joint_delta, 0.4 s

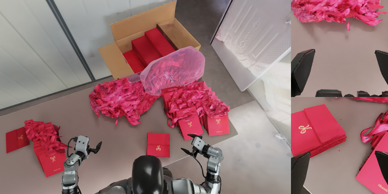R joints -3 -45 -41 -26 19 39 88, 220 -213 130, 46 72 -52, 85 -53 1, 82. L joints 63 77 101 -20 -89 59 -31, 218 292 208, 74 -27 -62, -32 -95 3, 82. Camera 48 14 1059, 44 0 -90, -1 -100 -1

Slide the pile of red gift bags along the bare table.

R447439764635453257496500
